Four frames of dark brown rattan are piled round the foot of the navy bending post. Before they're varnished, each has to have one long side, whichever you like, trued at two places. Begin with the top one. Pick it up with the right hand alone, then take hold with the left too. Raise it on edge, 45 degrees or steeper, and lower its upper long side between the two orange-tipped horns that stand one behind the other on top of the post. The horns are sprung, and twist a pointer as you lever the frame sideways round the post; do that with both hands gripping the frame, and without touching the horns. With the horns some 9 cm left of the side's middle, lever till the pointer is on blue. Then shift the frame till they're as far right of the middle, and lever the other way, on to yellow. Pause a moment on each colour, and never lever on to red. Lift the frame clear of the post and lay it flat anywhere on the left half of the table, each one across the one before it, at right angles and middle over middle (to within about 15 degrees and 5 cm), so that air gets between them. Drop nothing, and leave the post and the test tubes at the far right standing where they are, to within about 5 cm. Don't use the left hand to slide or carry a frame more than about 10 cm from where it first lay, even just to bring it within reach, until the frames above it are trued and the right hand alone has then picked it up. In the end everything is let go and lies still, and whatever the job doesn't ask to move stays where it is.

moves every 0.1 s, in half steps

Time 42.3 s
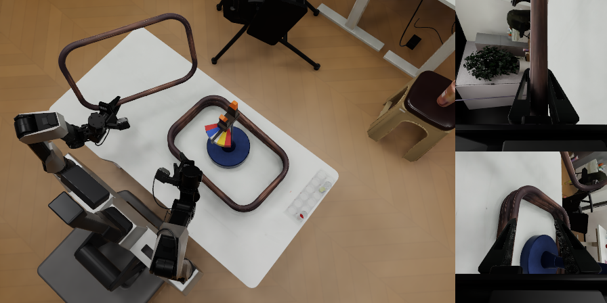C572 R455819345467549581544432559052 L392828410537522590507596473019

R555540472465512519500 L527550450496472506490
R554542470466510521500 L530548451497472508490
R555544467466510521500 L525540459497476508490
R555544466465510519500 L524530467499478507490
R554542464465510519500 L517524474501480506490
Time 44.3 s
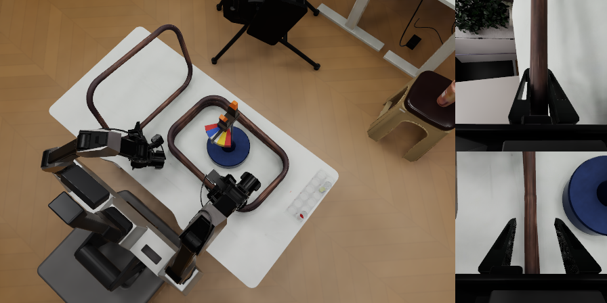C572 R485834328449569552570498571052 L408848392492531595514594470019

R495514489491498500500 L501500497504498505490
R493514490492498502500 L498494501506500504490
R493514490494498501500 L492492502506500504490
R494510492 L492490502507500506490
R497508495 L493492503507500506490
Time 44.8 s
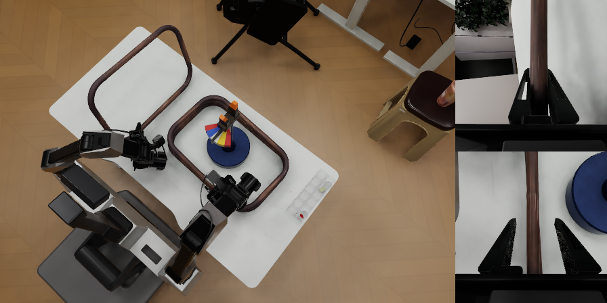C572 R485835327449570550570500571052 L408848392491531595514594470019

R498504496 L495492503506502504490
L495494503
L496494500
L498494501
hold
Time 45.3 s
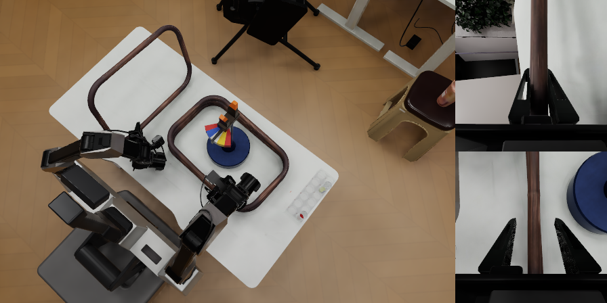C572 R484836326449570550570500571052 L407848392491529595513595472019

hold
hold
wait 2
L500506500495500494490
L500510500491500486490
L497514499487498477490
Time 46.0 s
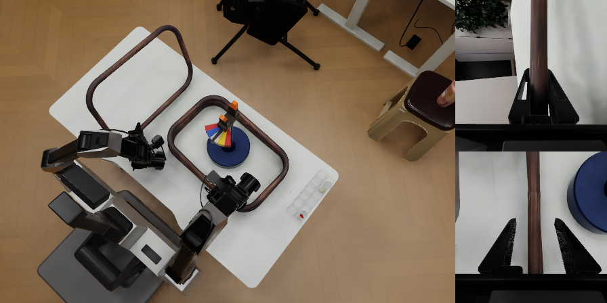C572 R484836326449570550570500572052 L408849392494533594518593469019

L497516499485498474490
L496516502485496472490
L496514502483496473490
L498512501483496473490
L498512501484496475490
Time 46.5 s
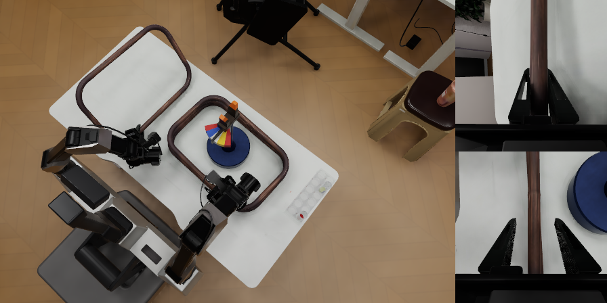C572 R484836326449570550570500572052 L408853391501547588541581457019

L498510501482496475490
L498510501482496475490
L499506503482496475490
L498508501482496475490
L498508501482496475490
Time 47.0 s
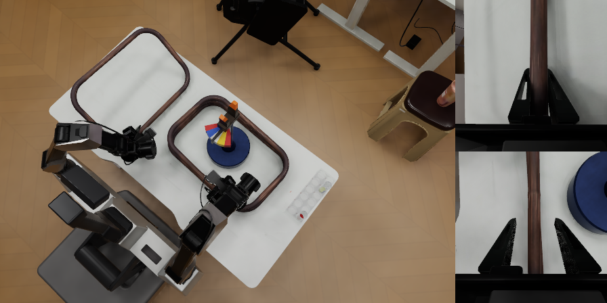C572 R484836326449570550570500572052 L409855390510558581557564448019

L498508501482496475490
L498508501483496477490
L498508501483498477490
L500506500483498479490
L500506500483498479490
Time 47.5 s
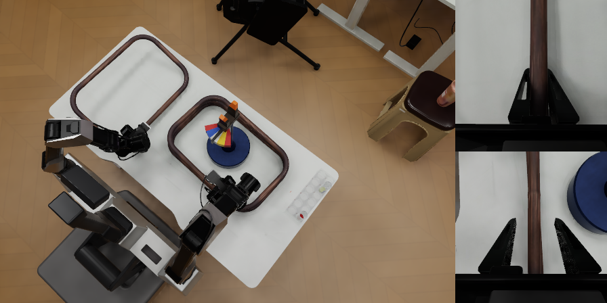C572 R484836326449570550570500572052 L409856389522567571571539441019

L500508500484498481490
L500508500484498481490
L500508500485498483490
L500506500486498484490
L500508500486498484490
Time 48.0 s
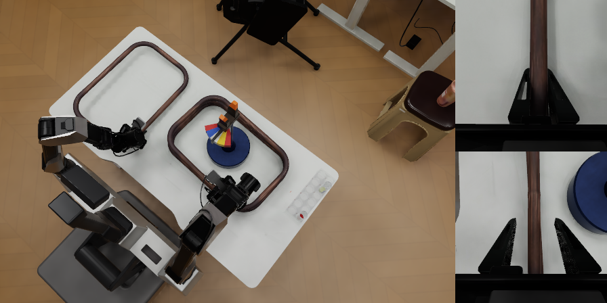C572 R484836326449570550570500572052 L411857389533570563577519439019

L498508501487500486490
L497508499488500488490
L497510499489500490490
L497510499493500494490
L497510499
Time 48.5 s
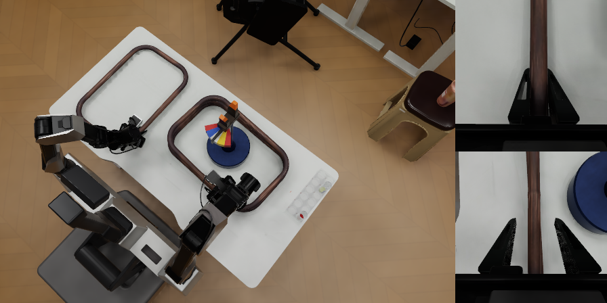C572 R484836326449570550570500572052 L411857389539570560579507439019

L499508498
L499508498
L499508498
L499508498
L499508498
L499506498
L499504498
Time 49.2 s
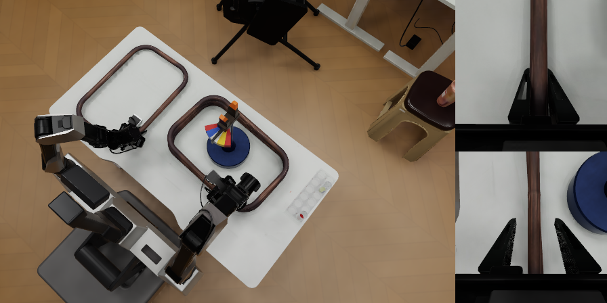C572 R484836326449570550570500572052 L411857389539570559579507439019

hold
L499502498498500501534
L499502498498500501534
L502500499500500500527
L500500500500500500507
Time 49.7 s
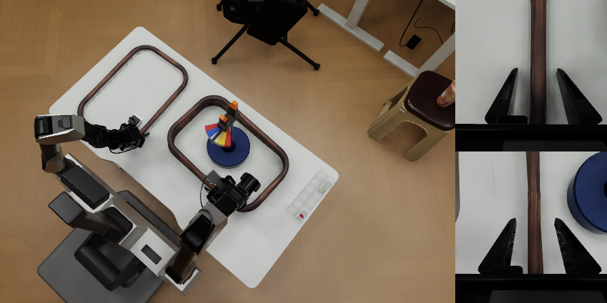C572 R484836326449570550570500572052 L411858389539571558579507439052

hold
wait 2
L496488491
L489478481
L484462470
L484452466
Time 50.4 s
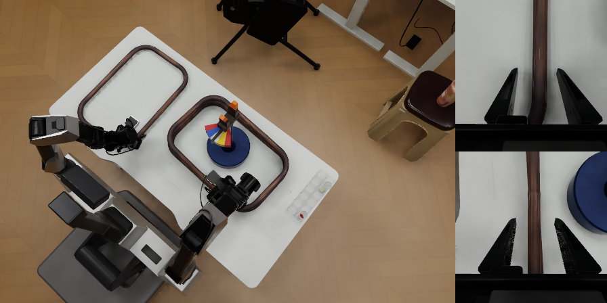C572 R484836326449570550570500572052 L407854385537572558579508440052

L486458469
L491466476
L496480486
L499490494
L501496497
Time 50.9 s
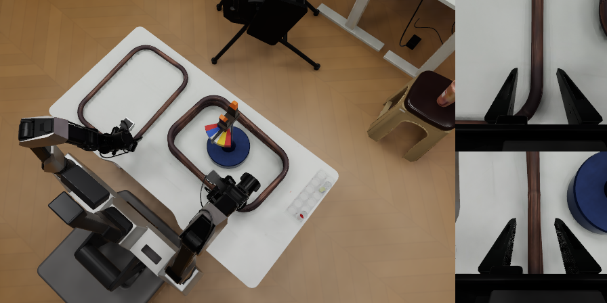C572 R484836326449570550570500572052 L405849382538572558579507439052

L502496499
L502496499
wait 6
R488516512 L509488496505508502500
R476534524 L518478491508516503500
R463546530 L531462486512526503500
R462552531 L538454482515532504500
R464546528 L543448478517532503500
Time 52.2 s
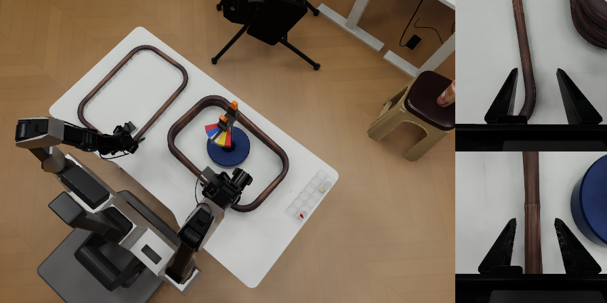C572 R479844333450570551570499571052 L411841379547568557565517426052

R469540523 L543448478518532505500
R482522513498498501460 L543450478518534505500
R493510503498498501460 L543452480517534503500
R498502501500500500462 L543456480515534504500
R501500502499502498479 L543460478516534506500
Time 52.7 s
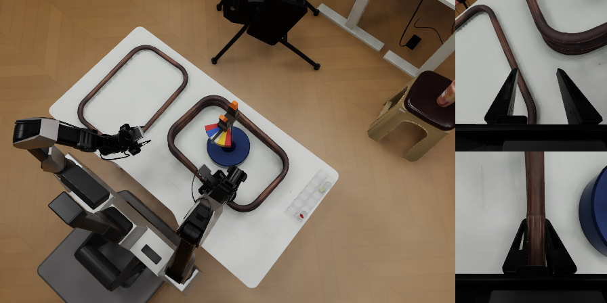C572 R476848335449570549570501572019 L422830374560562551539533414052

R501500502499500498482 L543464478516534506500
R501500502500500500482 L543470478516534506500
R500500500500500500482 L542474480516532506500
L543480478516534506500
L543484478516534506500
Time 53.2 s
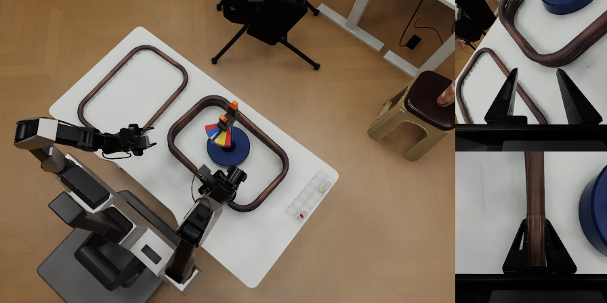C572 R476848335449570549570500572019 L431822369571558540510548413052

L543486478516534506500
L543490480516534506500
L543492480516534506500
L543496480517532508500
L544496481517532508500
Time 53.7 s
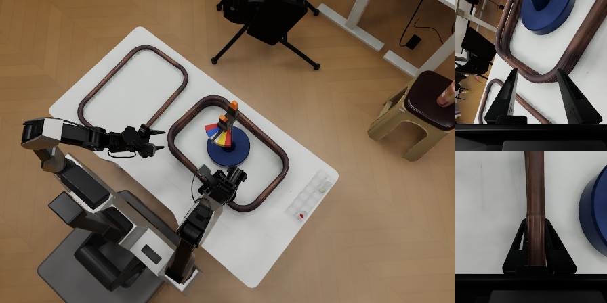C572 R476848335449570549570500572019 L442818364578557527482561423052

L542498480516532506500
L538498482513530505500
L526500490509520505500
L522502494508514503500
L520502495509514505500
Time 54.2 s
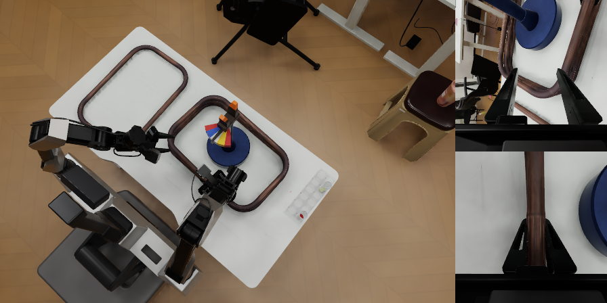C572 R476848335449570549570500572019 L449817359580557516465568436052

L519504493507514506500
L518502496506512504500
L513504499504510503500
L513504499504508503500
L513504499505510502500
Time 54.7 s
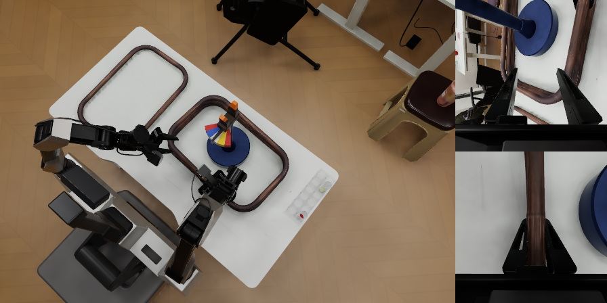C572 R476848335449570549570500572019 L452816358581558511457570443052

L514504496505510502500
L509504500504506503500
L505504502
L502506504
L502506504
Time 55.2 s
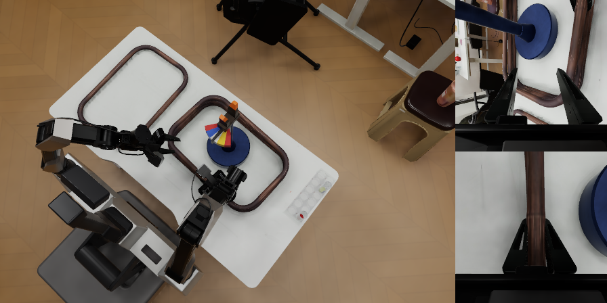C572 R476848335449570549570500572019 L454816357581558510455571446052

L502506504
L501506502
hold
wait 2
R500494500505500496490
R500488500511500490490
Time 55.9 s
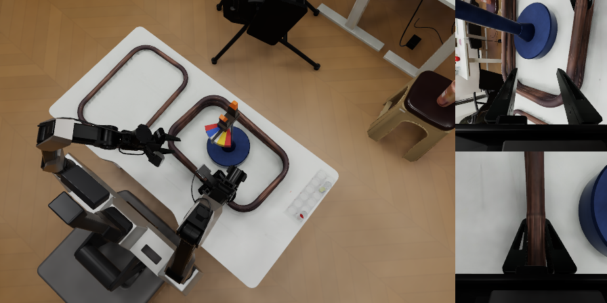C572 R476848335450571550570499572019 L454817357580559509454571446052

R501478502518500483490
R501468502523500478490
R504464505527498476490
R509460509530498475490
R512462512532496474490
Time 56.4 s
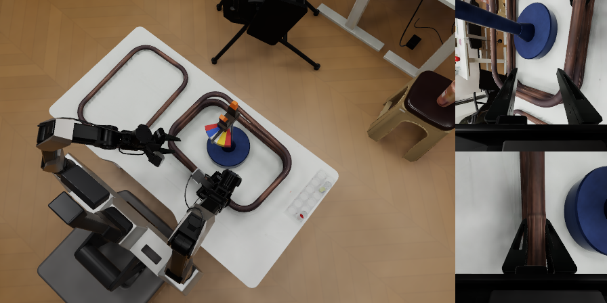C572 R477844334463570561568476569019 L454817357580559509454571446052

R513460514534494473490
R520458515532494474490
R525454515530496475490
R529448515530496475490
R534444515530494475490
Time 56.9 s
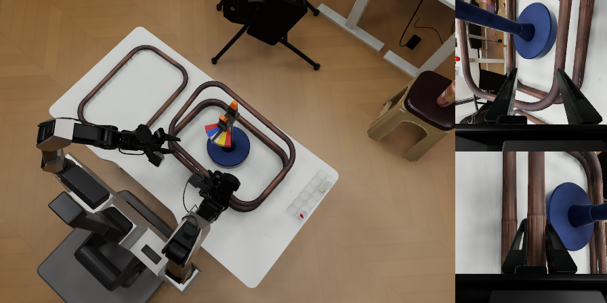C572 R481837337473562573558450564020 L454817357580559509454571446052

R534442517531492477490
R535440519532492478490
R533444518526494481490
R527450514521496483490
R516462510515496491490
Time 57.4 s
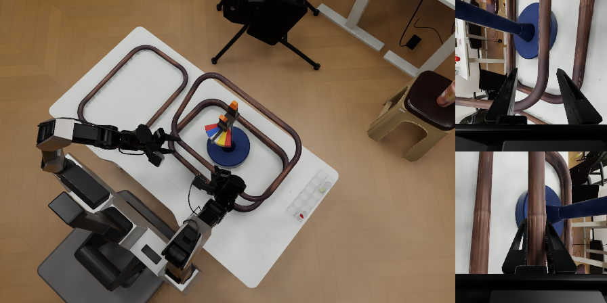C572 R488829339476554581548434558020 L454817357580559509454571446052

R508472507513498494490
R505478506509498496490
R503480505507498497490
R502482504507498497490
R503480505509498496490
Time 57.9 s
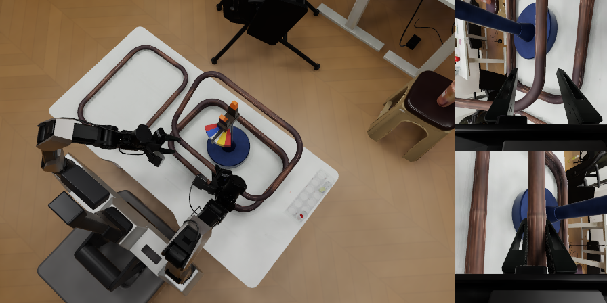C572 R488828340476552582547433557020 L454817357580559509454571446052

R502484504506498495490
R501490502
R500496500
hold
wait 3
L511508504493500503500
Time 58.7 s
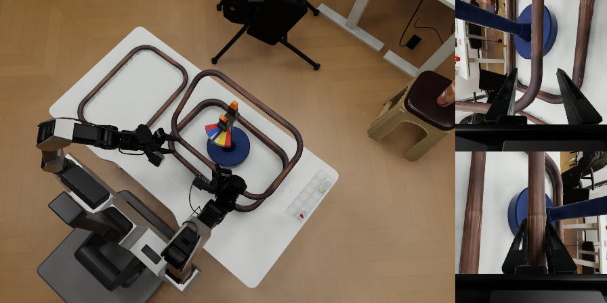C572 R489826340477551583545430555020 L454817357580559508454570446052

L520516506488500508500
L535528512484498512500
L543534511483498515500
L531522510489498510500
L527518505
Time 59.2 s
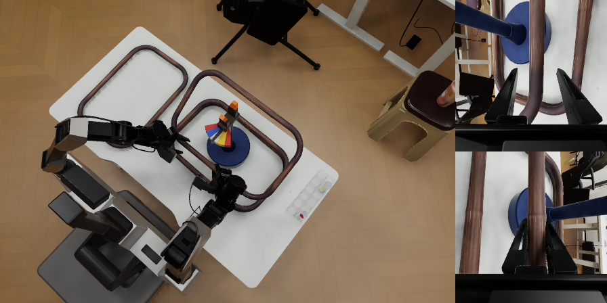C572 R488826340477551583545430555020 L461824359574567502447559439052

L523516502496500502500
L525516501
L521518503
L512512501
L509506500
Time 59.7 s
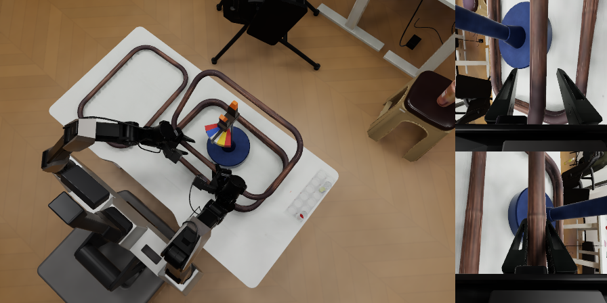C572 R488826340477551583545430555020 L465827359574568501447558438052

L511506499
L513508499
L513512499
L513510499
L508506498
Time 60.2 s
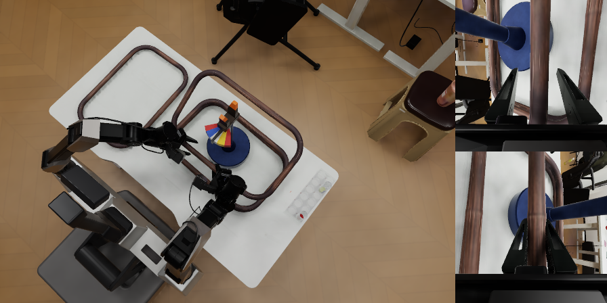C572 R488826340477551583545430555020 L468829359573568501447558438052

L504502498498500501460
L502500499498500501460
L502498499499500498463
L502498499499498498480
L500498500500500500483
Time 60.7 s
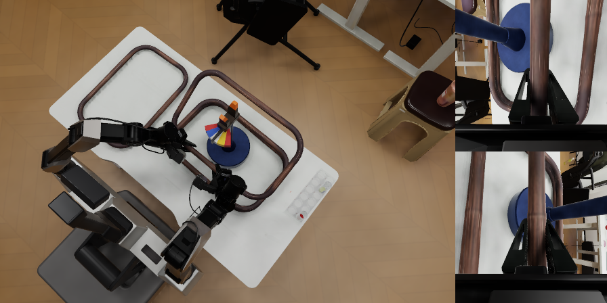C572 R489826340477551583545430555020 L468829359574568500447558438019

L500498500500500500483
L500498500500500500483
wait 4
R502488499502500499490 L502486499503500496490
R503474496505500497490 L503472496506498495490
R505456496510498493490 L504458494510498493490
R506444495513498490490 L506446495513498490490
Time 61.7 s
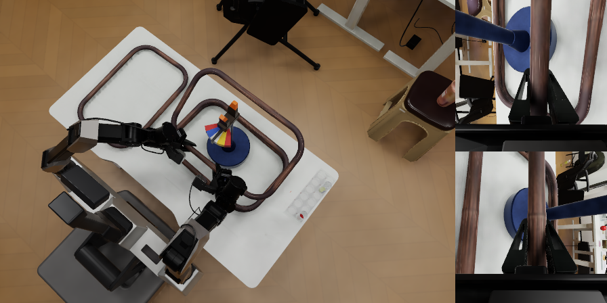C572 R489821339478548585543427553020 L469824359575566503449561439019

R506440495515498489490 L506442493513498490490
R506442493513498490490 L506442493514498491490
R506446484514498491490 L507448481513498490490
R508450474515498489490 L508452474513498490490
R506472455512498492490 L505472454512500492490
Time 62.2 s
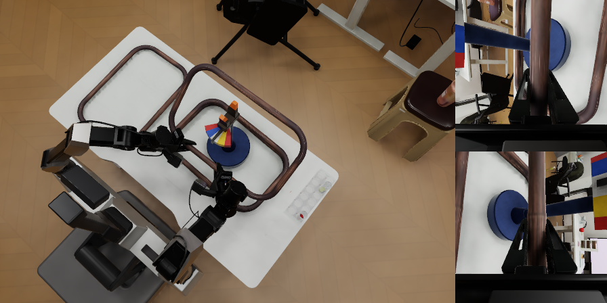C572 R491809335480540590535418544020 L470812355581558512456572446019

R503488441510500493490 L505488440509500491490
R502502457 L501500455505500496490
R501510464 L498508463
R502514466500500500490 L498514463502500499490
R500514462 L499514461
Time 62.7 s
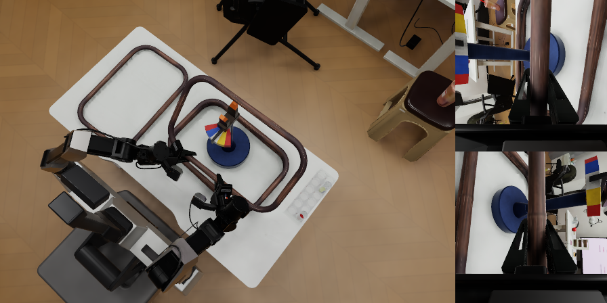C572 R491809325481537591532415541020 L471812345582555514459575449019

R499512470 L498514468
R499510478501500502490 L498510477503500501490
R500510480 L500508480
R500508482 L500508480
R501508484500502500490 L499508483502500499490
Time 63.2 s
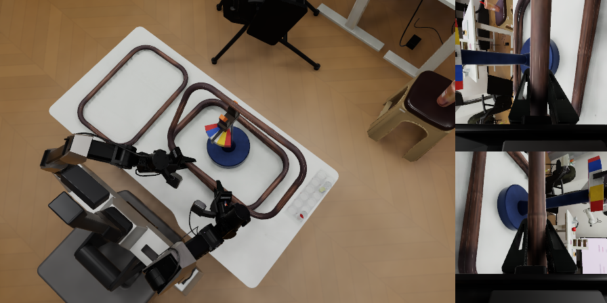C572 R491811321480536591532414540020 L471813340582555515459576449019

R501508484 L499508485
R499508485 L499508483
R500508487 L498506486
R501506493 L500504491
R501504497 L499504494
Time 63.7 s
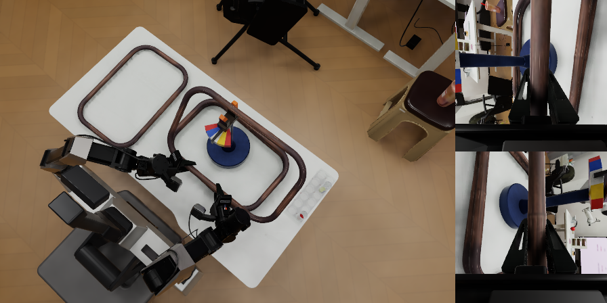C572 R491811318481535592531414540020 L471814337583554515459576450019

R501504497 L498504496
R502504499 L498504496
R502504499
R502504499
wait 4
R501524497500498500490 L500522496
R502544495 L501544493500498500490
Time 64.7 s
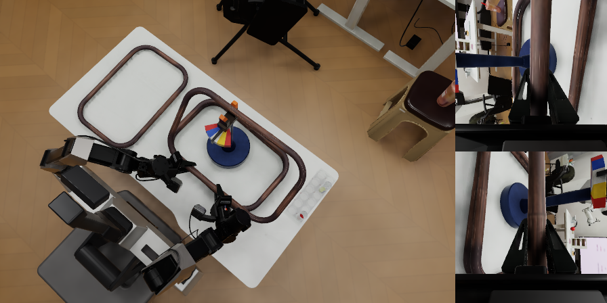C572 R491812318481535592531414540020 L471815337583553516460577450019

R502560495 L498560492
R500564496 L499562494
R499564498 L498562496
R497562499 L497562499
R486548502499506503490 L492548506501506502490
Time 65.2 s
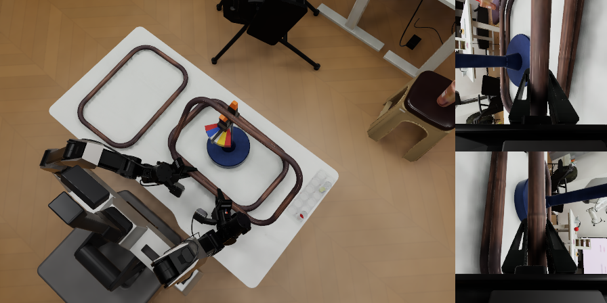C572 R491828317481535592531413539020 L471831336583553516461577450019

R476536505499512503490 L484536512501512502490
R461522505497516504490 L474524519497520504490
R451510508498518501490 L472512524497524504490
R450490517504520494490 L472496535500524500490
R449490518504520494490 L471494538500524500490
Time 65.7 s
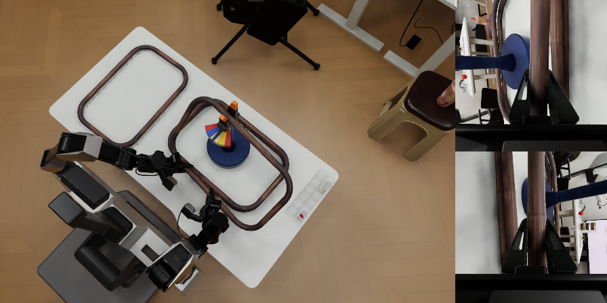C572 R483833319498537593541416535020 L466835341584554501451576458019

R449492519505520496490 L473496537500522500490
R452492520505518496490 L476496538500522500490
R455492521503516496490 L480496538500520500490
R456490523503516496490 L482496537500520500490
R456490525503516496490 L483494539499520498490
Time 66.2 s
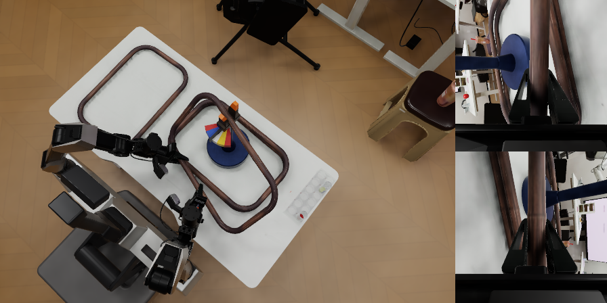C572 R474833323517538591546415527020 L461835348582555484443576468019

R459490526503514496490 L485494538499520498490
R471492518504506498490 L490494527500512500490
R475492518504504498490 L492494526500510500490
R476490520504508498490 L492494526500510500490
R476492520503510496490 L493496528500510500490
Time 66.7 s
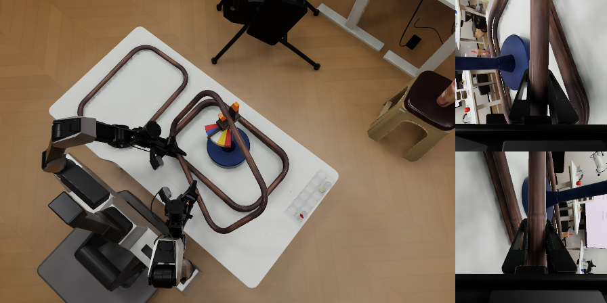C572 R469833327527538589548415522020 L458835353580555474440576475019

R481492516503506496490 L495496522500508500490
R484490514504504498490 L497496521499506498490
R485490516504504498490 L497496521501506497490
R484490517504506498490 L497498521502506499490
R484490517502506499490 L497498521502508499490
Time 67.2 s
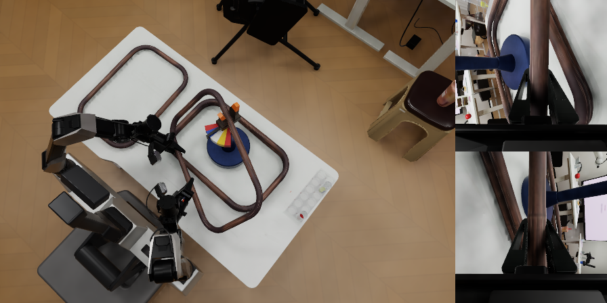C572 R466833329533537587549415518020 L457835356578555469438576479019

R486490513 L498496519
R492490511 L500496513
R494490507 L501498511
R494490507 L501498511
R494490507 L501498511
R496490506 L501498511
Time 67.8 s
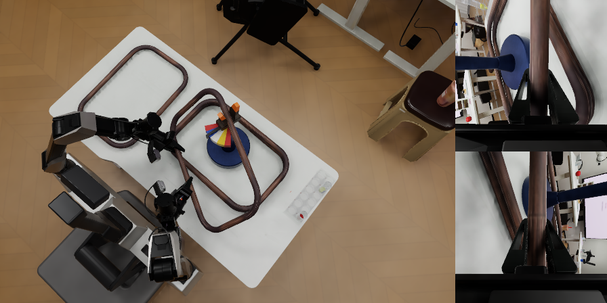C572 R465833330534538586549415518020 L457835357577555468438576480019

R496490506 L502496508
R497490504 L502498508
R497492504 L501498506
R497492504 L503498505
R497492504 L503498505
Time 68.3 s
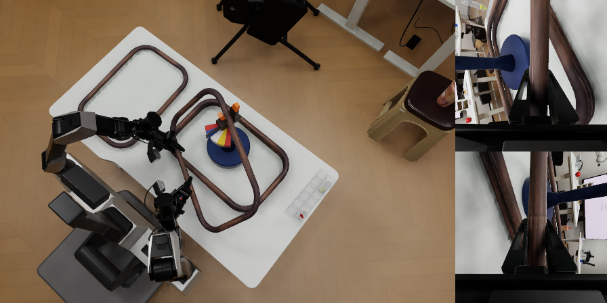C572 R465833330534538586548415519020 L457835357577555467438576480019

R499492503 L503498505
R499494503 L502498504
R499494503 L502498504
R499494503 L502498504
R499494503 L502498504
R499494503
R499494503
R499494503
R499494503
R499496503
R501496502
R501496502
R500496500
R500496500
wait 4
R513496490502492499490 L504498489499490498490
R524498480502484499490 L509498476500482500490
R542498467503478501490 L514498460500474500490
R551498463501474502490 L519498451499470498490
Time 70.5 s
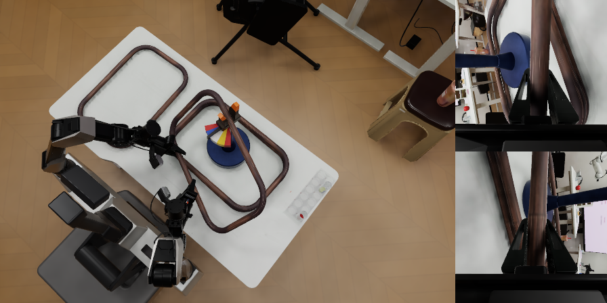C572 R468833327523538590546414524020 L458835354580556476440575474019

R555498463501474502490 L522498448501470497490
R556498465501476502490 L523498450501472497490
R560500467501476502490 L525500451500472500490
R561508469497476504490 L526504448498472501490
R556520478493476508490 L521510450499472503490
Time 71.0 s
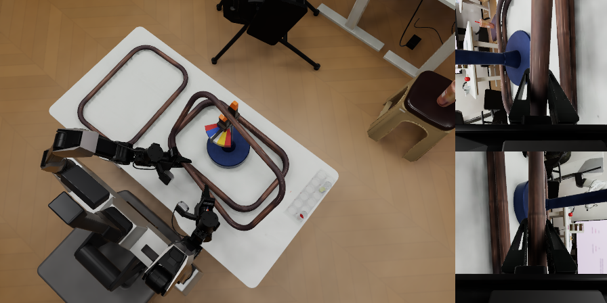C572 R481828321496532595533411531020 L465832344585552503454578457019

R548530484488474512490 L514516454498474505490
R511532508489480514490 L482518480498480505490
R473538528489486519490 L453520502499488507490
R445542537487492519490 L431522517498496510490
R436538537486496518490 L426520522499502507490
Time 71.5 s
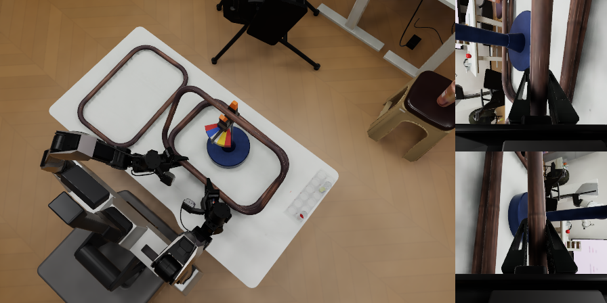C572 R480827328482530594526410534020 L460832349584551519464579451019

R445538524485498516490 L440520513497504508490
R443542520484498514490 L440520513497504508490
R439544526484498514490 L435522517497504508490
R446544521486498513490 L440522513498506510490
R450542517485498511490 L447520509497506508490
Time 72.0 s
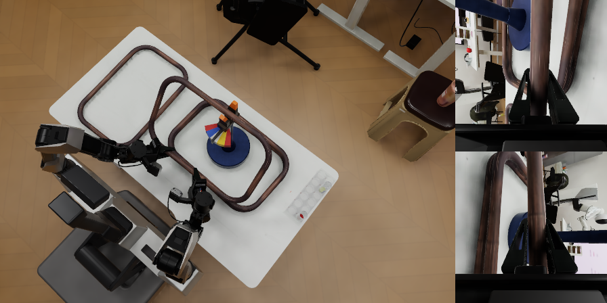C572 R468828337481529594527410533020 L448832357584551521464579451019

R456542514485498511490 L452522505497506508490
R459542512485498511490 L453520504497504508490
R467540509485500509490 L461518501496504506490
R478538504484500508490 L469520495496506506490
R480538500485500509490 L474518492497506508490
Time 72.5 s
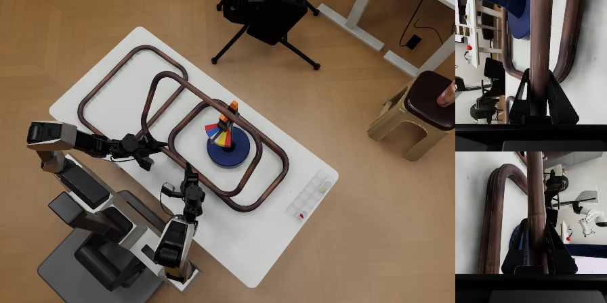C572 R461828342479529594527410534020 L441832362583551521464579451019

R484538499485500509490 L476520491497506508490
R483538497485500509490 L478518491496506506490
R486538498484502508490 L478518491496506506490
R486538498486502507490 L478518491496504506490
R486538498486500507490 L478518491497504508490
